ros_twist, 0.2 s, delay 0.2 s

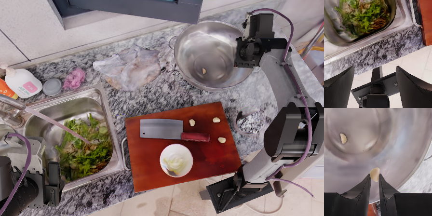R 403 -455 156, 52 -19 -83, -42 -91 -5, 12. L 188 227 272, 53 -23 -82, -41 -91 -1, 64. Camera 46 -25 859, 37 -13 -92, -34 -94 0

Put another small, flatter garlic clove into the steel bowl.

right_twist: {linear: {x: 0.086, y: -0.008, z: -0.167}, angular: {x: 0.03, y: -0.01, z: -0.03}}
right_gripper: {position: 0.000}
left_twist: {linear: {x: 0.000, y: 0.000, z: 0.000}, angular: {x: 0.00, y: 0.00, z: 0.00}}
left_gripper: {position: 0.064}
